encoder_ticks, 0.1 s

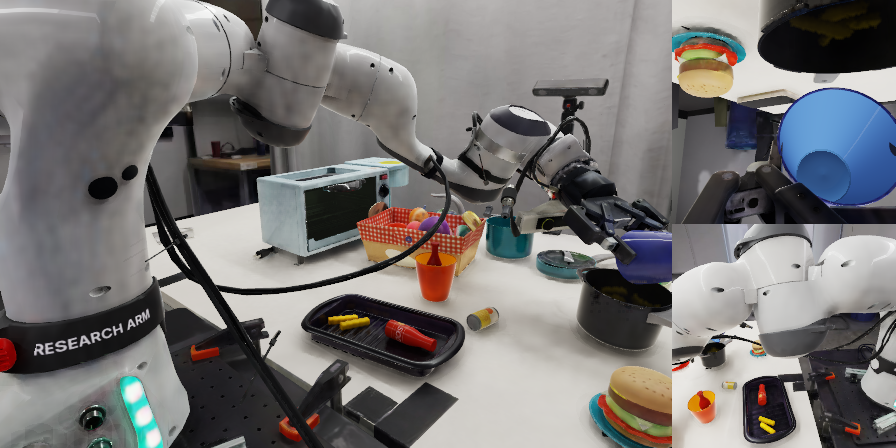R joints 29 81 -64 -73 8 108 106, 611 -316 149, -44 -76 -48, 87 -50 -1, 74. Camera -70 -396 360, 66 70 -27, 71 -70 -4
2376,2967,1315,1221,2141,3271,3248,74

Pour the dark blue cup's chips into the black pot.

2376,2967,1315,1220,2142,3271,3248,35
